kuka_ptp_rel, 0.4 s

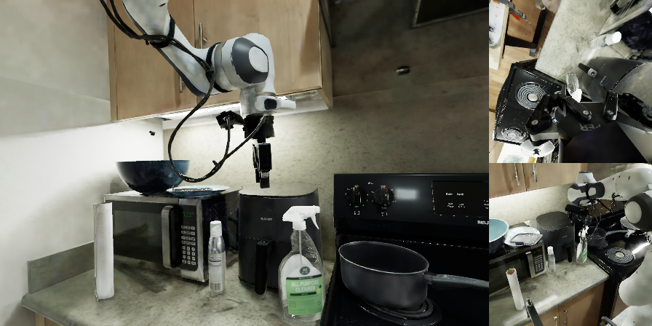R joints -27 -1 16 -112 2 117 53, 569 -107 335, 8 0 -100, 90 44 8, 79. Camera 6 -292 391, 93 38 0, 38 -92 -3

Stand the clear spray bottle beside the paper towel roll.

PTP_REL {A1 -0.73, A2 5.25, A3 -2.62, A4 6.56, A5 -1.23, A6 -1.01, A7 6.48}
GRIP(79.0)
